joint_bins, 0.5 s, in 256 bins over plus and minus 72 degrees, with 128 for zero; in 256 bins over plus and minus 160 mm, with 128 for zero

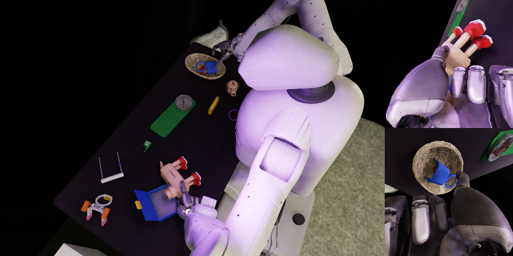R joints 130 -42 -84 102 -25 -41 -21, 472 -371 106, 24 19 -95, -61 79 0, 82, tips -61 -47 201, -60 -146 201, -25 -77 96, -5 -81 91, 14 -87 80. L joints 7 -103 23 122 24 -4 13, 240 311 92, 61 -76 -21, -10 19 -98, 54, tips -48 64 200, -49 131 199, -22 72 103, -2 75 100, 16 82 87. Camera 62 534 1045, 27 -43 -86, -85 -53 0

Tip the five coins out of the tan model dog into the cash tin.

128 128 128 128 128 128 128 230 128 128 128 128 128 128 128 128 128 128 128 128 128 128 128 130 130 128 124 144 142 119 107 128 128 128 128 128 128 128 128 128 128 128 128 128 128 128
